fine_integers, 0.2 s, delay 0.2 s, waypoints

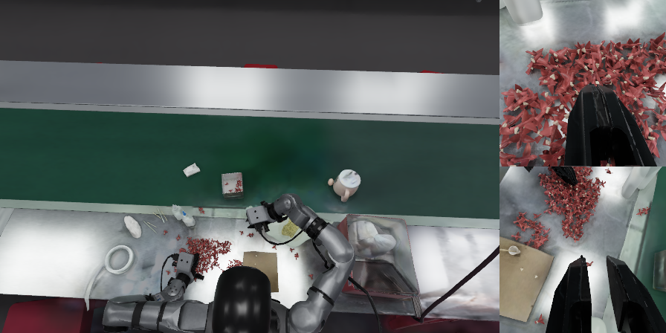R 282 12 173, -17 68 -71, 92 36 13, 16. L 193 202 30, 81 -21 -55, -21 -98 6, 0. Camera 17 -5 1030, 49 3 -87, 6 -100 0
28172,1220,17300,-13415,-20875,-7035,1555,19291,20164,2979,26269,-2406,14127,49

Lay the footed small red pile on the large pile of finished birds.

28253,1187,17284,-13444,-20807,-6997,1590,19334,20156,3011,26182,-2401,14239,1003
